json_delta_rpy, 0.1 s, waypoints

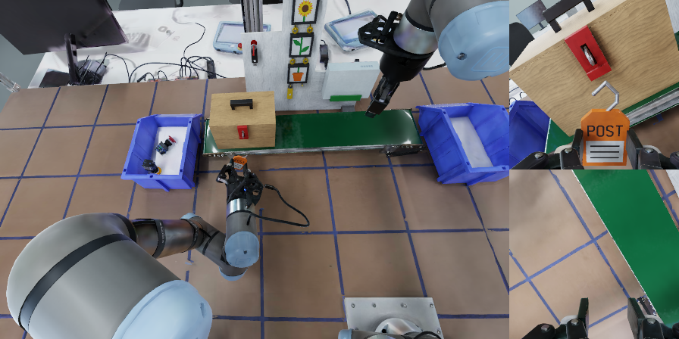R 549 -288 351, 0 0 -100, 86 -50 0, 39. L 510 63 137, 91 9 -40, -12 -87 -47, 43. Camera 183 -26 814, 41 5 -91, -1 -100 -6

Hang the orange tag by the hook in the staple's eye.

{"right": {"position": {"x": -0.5, "y": 0.2, "z": 0.1}, "rotation": {"roll": 0.0, "pitch": 0.0, "yaw": 0.9}}, "left": {"position": {"x": 40.6, "y": -14.5, "z": 1.8}, "rotation": {"roll": -1.0, "pitch": -4.9, "yaw": 0.9}, "grip": 0.36}}
